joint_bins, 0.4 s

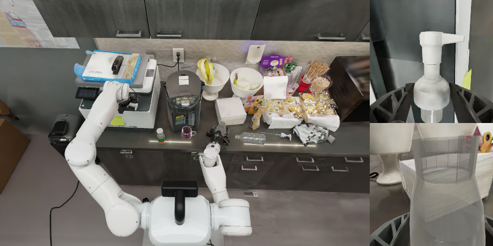R joints -82 -85 76 -94 13 19 -38, 596 -242 46, 91 -36 -18, -37 -93 0, 54. L joints -33 -47 26 -67 -11 16 -74, 600 329 268, 42 12 -90, -90 10 -41, 41. Camera -174 -25 1209, 57 2 -82, 2 -100 -1

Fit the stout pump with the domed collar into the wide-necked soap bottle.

128 128 128 124 128 133 127 83 118 125 135 130 123 126 125 80
